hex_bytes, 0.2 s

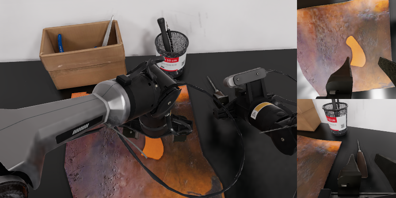R 187 536 423, -28 53 80, 95 0 33, 55. L 7 521 305, 3 98 22, 99 0 -11, 73. Camera 575, -1 79 61, 100 2 0

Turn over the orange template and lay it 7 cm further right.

7FC7FB80280080080072380080080080080080041E
